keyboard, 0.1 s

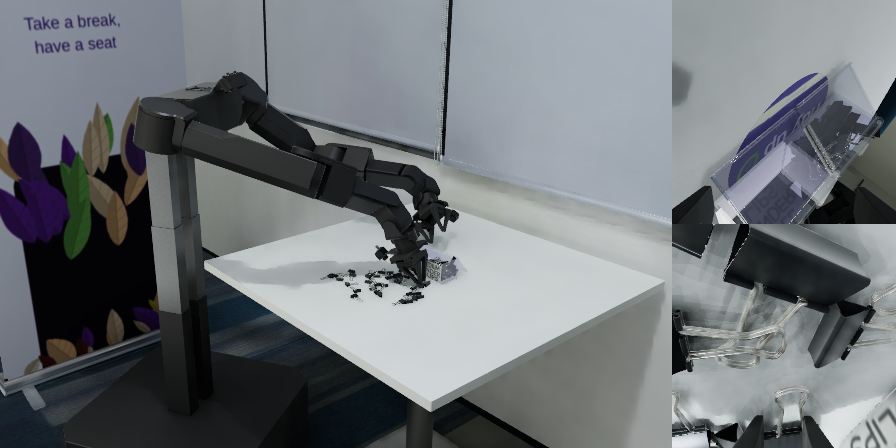R 223 787 1728, 38 92 -8, 56 -16 81, 16. L 293 744 1950, 13 56 -82, 50 -75 -44, 60. Camera 802, 0 34 94, 100 0 0

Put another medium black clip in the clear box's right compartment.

R> a1 r4 x14
